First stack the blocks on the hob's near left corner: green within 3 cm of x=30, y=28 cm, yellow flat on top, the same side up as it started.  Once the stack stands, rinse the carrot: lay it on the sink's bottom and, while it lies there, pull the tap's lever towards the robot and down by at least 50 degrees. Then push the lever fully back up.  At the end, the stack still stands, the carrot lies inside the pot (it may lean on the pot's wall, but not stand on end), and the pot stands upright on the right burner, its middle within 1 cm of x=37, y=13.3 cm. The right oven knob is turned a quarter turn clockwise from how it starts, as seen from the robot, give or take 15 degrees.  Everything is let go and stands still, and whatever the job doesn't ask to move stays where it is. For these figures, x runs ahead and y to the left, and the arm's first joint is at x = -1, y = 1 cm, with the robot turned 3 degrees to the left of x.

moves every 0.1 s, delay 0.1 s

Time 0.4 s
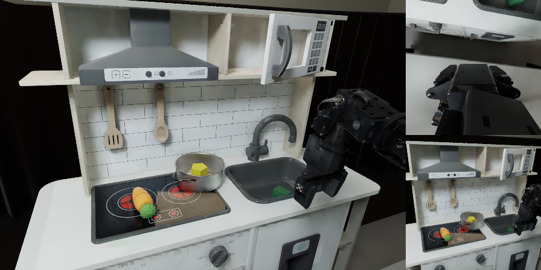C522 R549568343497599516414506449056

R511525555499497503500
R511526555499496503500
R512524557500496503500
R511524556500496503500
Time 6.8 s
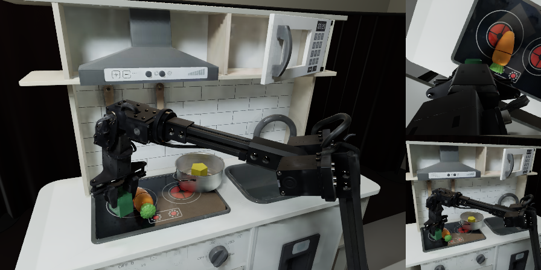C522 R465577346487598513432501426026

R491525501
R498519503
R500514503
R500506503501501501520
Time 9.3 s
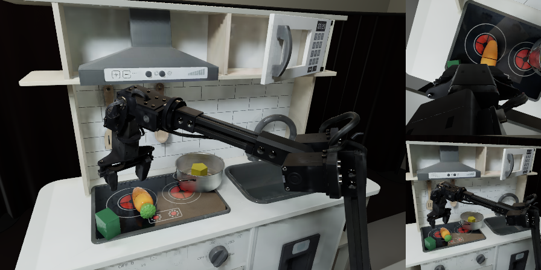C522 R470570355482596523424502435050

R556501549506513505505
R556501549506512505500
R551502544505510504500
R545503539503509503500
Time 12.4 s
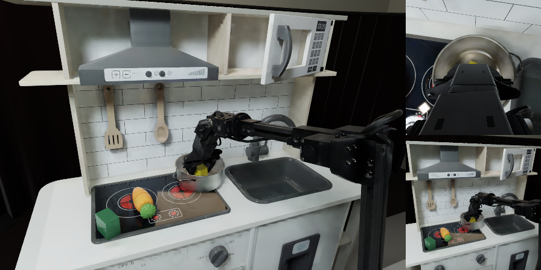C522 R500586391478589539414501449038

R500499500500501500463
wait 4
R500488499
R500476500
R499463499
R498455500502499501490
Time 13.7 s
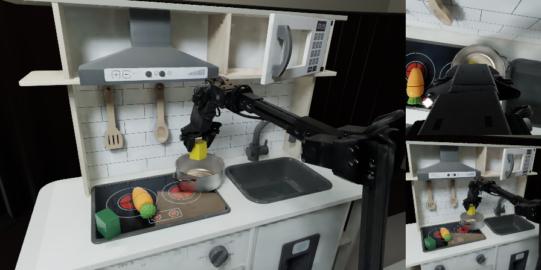C522 R497567387479591536414501449038

R458488452502492500490
R453498447501491501490
R451504444501490501490
R452510445501490500490
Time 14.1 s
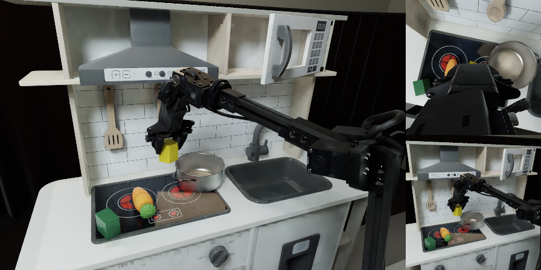C522 R481563371476590535418501442038

R454511449501491501490
R457513452500492500490
R464512461500493499490
R471512469500495499490
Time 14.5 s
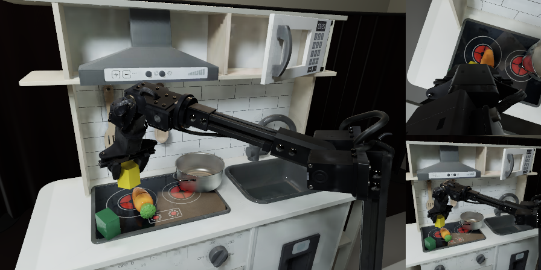C522 R466567352473590533423501436038

R482510481501497501490
R491511490
R496504496
R498501497
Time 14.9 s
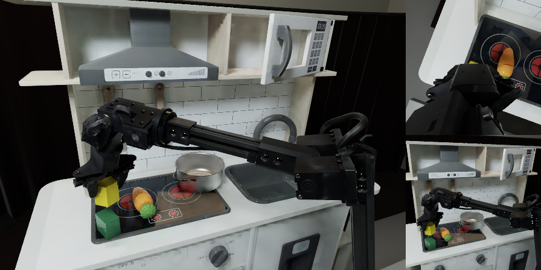C522 R460570347471590533425500433038

R498500497
R498499497
R498499497
R498499497
R499499498
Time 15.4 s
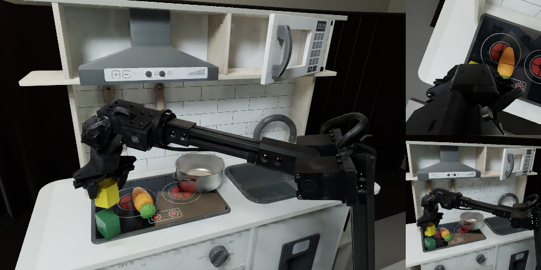C522 R460571346471590533426500433038

hold
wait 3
R500507498
R499515496
R500514496
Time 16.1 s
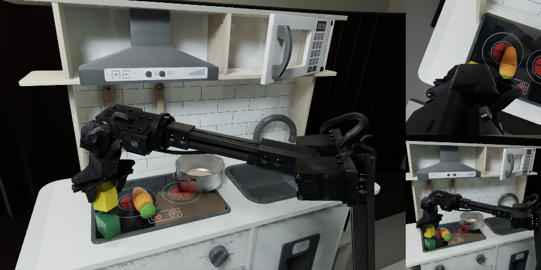C522 R459573346471590533426500433038

R500511498
R500506500500500500519
R500502500500500499519
R500500500500500500516
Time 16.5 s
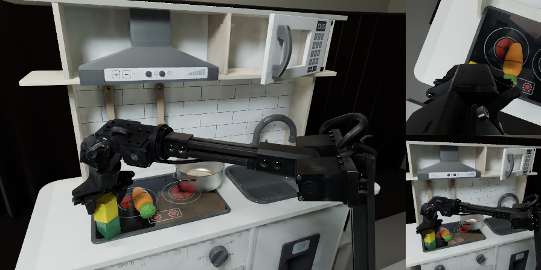C522 R459577345471590533426501433046

hold
hold
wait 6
R500489500
R500478500
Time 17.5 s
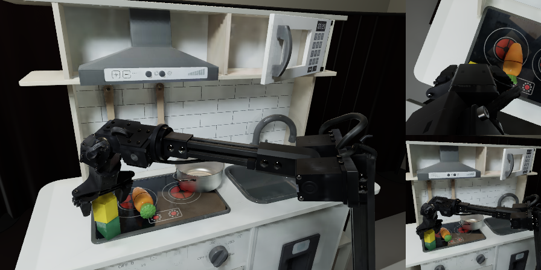C522 R459577345471590533426501433055

R505470506498501499500
R509466511495502499500
R516466522491504498500
R524467535489507497500
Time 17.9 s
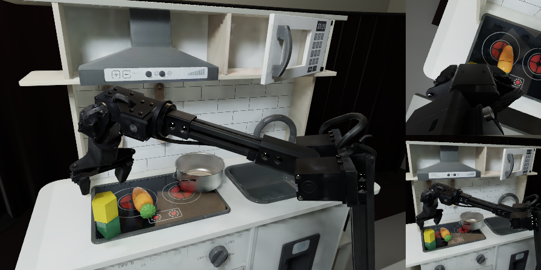C522 R461564345472591529426499433055

R527483544488509496500
R527497548488508496500
R523511540489507495500
R520519532491507496500
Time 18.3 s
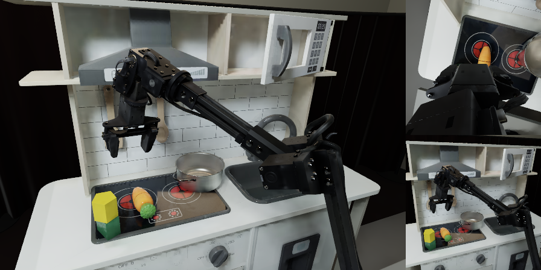C522 R470558359479596516420492441055

R514530515490505496500
R509537503490505497500
R504537498492504498500
R502533497494503498500
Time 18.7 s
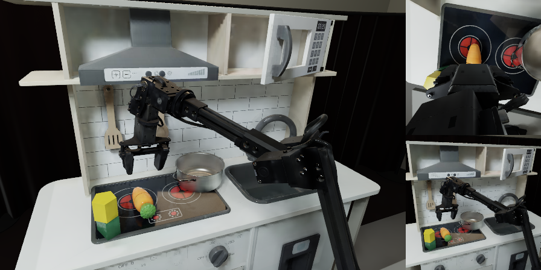C522 R473572363486599503416490446055

R501521499497502500500
R501514501
R501506502
R502500502
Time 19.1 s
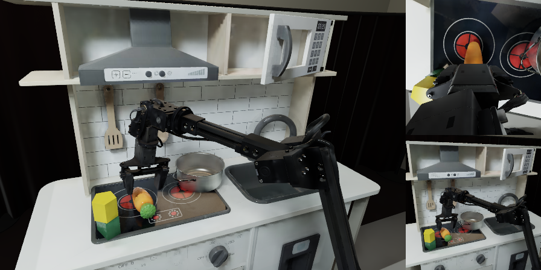C522 R473581362487599500415489448055

R501499502
R501499502
R502499502
R502498502
R501498502
R501499501
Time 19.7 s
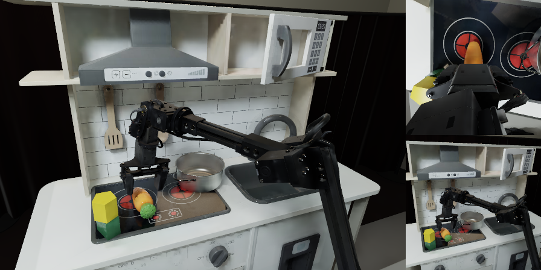C522 R473581362486599500415488448055

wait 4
R499507499
R497515498
R497520498
R496521498500501499500
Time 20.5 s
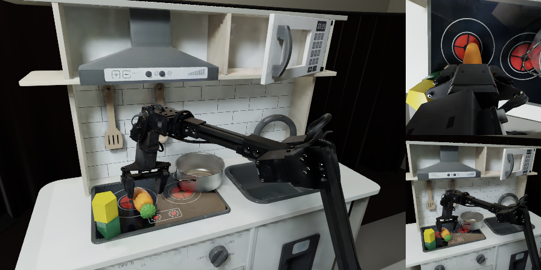C522 R473584363485599501415488449055

R497518497
R497514498
R498508498500499499460
R499505499500499499460
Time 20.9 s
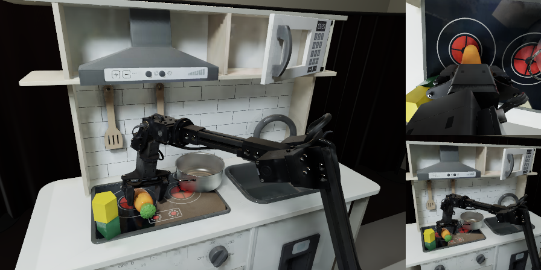C522 R473588363484599502414487450049

R499504498500499499460
R499504499500500499466
R499503499500500499466
R499504498500499499467
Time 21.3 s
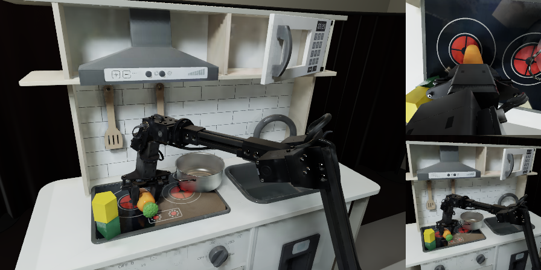C522 R473589363484599502414487450034

R499503499
R499502499
R499503499
R499502499
R500502499
R500502499
R499502499
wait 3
R500489499
R500478499
R505474499
R509471501501502502490
R524475501501504502490
R536478500502504502490
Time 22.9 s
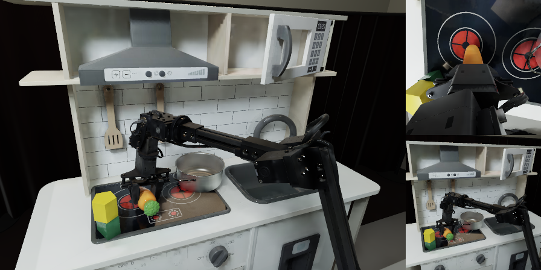C522 R474586361488599498414489449034

R545480500502505503490
R547482503503506504490
R550483503503507503490
R552484502503507503490
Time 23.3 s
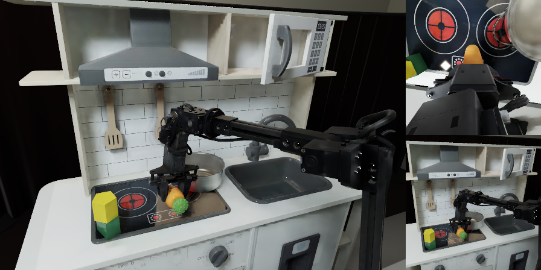C522 R490583359489599498412490453034

R557487504503508503490
R562491507503509503490
R558497515503510503490
R553502523503511503490
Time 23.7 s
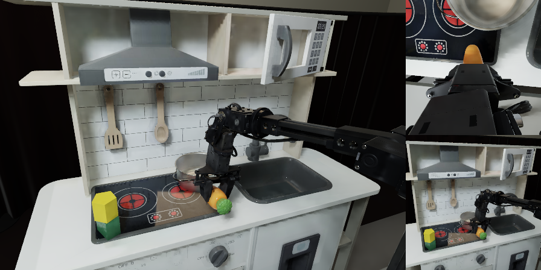C522 R512582360489599499409489459034

R549503539502511502490
R548501552502512502490
R545502558501512501490
R545505560500512501490
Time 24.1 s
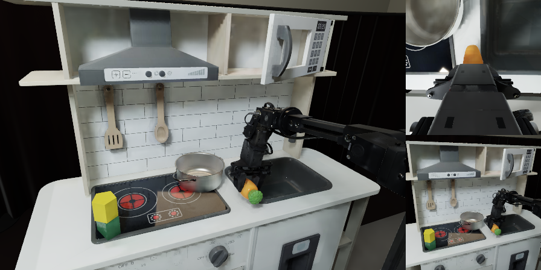C522 R529585375487599503406488468034

R546514550500510501490
R548521540499509500490
R541523529500508500490
R534524521501506501490
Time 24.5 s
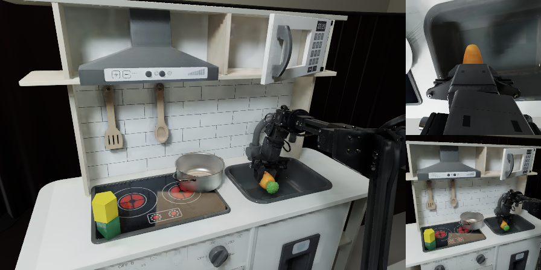C522 R544593392487599502403488478034

R520524513501504501490
R510524509502503500490
R505518506
R504513503
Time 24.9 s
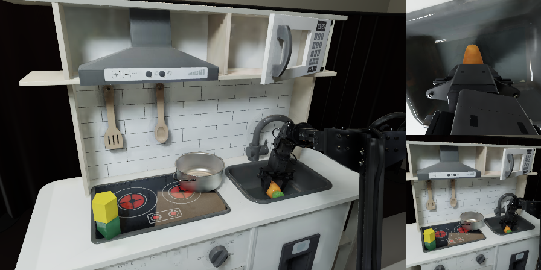C522 R550603398487599505403488481034

R503504502501501501521
R504500502501501501521
R504500501500501501517
R504495502
